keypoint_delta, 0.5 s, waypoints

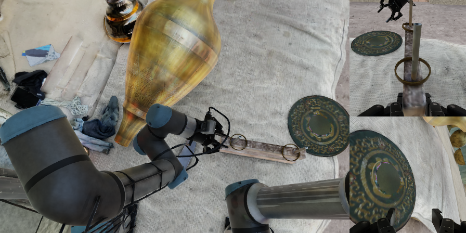R 660 932 245, -39 52 76, 5 -81 58, 62. L 140 904 193, 75 64 -14, -18 0 -98, 34. Camera 1030, -5 95 31, 100 5 0

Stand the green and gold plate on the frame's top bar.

R589613462439418534420379451 L500500500506500533494500467
